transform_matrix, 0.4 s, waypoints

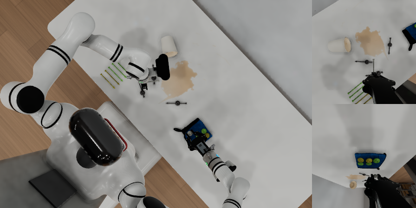R 263 -214 65, 13 73 -67, -99 16 -1, 20. L 290 89 63, 0 -4 -100, -64 -76 4, 2. Camera 197 -74 1321, 5 5 -100, 69 -72 0
right matrix: -0.100 -0.987 0.126 0.263 -0.668 0.160 0.727 -0.214 -0.738 -0.011 -0.675 0.065; gripper: 0.020
left matrix: 0.766 -0.643 -0.002 0.290 -0.643 -0.765 -0.044 0.089 0.027 0.035 -0.999 0.063; gripper: 0.002

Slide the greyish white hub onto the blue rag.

right matrix: -0.132 -0.979 0.158 0.257 -0.653 0.206 0.728 -0.245 -0.745 -0.007 -0.667 0.044; gripper: 0.012
left matrix: 0.974 0.228 0.000 0.294 0.228 -0.974 0.019 0.153 0.004 -0.019 -1.000 0.063; gripper: 0.000
